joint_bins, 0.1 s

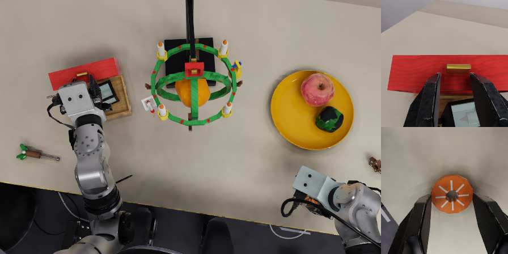R joints -29 -81 33 -4 13 31 64, 227 -277 15, 6 17 -98, 95 -32 0, 39. L joints -32 -2 21 -31 13 67 6, 360 254 120, 85 42 -31, 44 -90 0, 29. Camera 136 -17 828, 23 5 -97, 19 -98 0

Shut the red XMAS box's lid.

128 128 128 128 128 128 128 0 128 128 128 128 128 128 128 85
